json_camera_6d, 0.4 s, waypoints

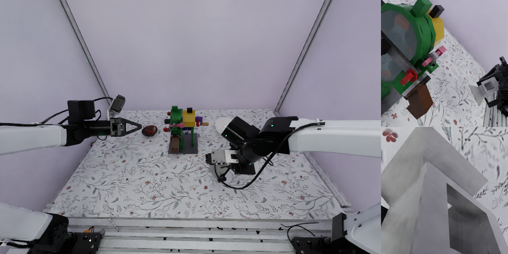R 163 146 541, -11 50 86, 1 -86 50, 14. L -202 0 553, 94 -4 33, 33 -4 -94, 39. Camera 598, -2 -74 -67
{"right": {"position": [0.163, 0.146, 0.541], "rotation": [-0.994, -0.067, -0.087, 0.014, -0.864, 0.503], "gripper": 0.014}, "left": {"position": [-0.202, 0.000, 0.553], "rotation": [-0.048, -0.999, 0.024, 0.327, -0.038, -0.944], "gripper": 0.039}}

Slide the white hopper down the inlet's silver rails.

{"right": {"position": [0.088, 0.113, 0.539], "rotation": [-0.953, -0.212, -0.217, 0.116, -0.916, 0.383], "gripper": 0.000}, "left": {"position": [-0.213, 0.020, 0.520], "rotation": [-0.066, -0.966, 0.251, 0.318, -0.259, -0.912], "gripper": 0.038}}
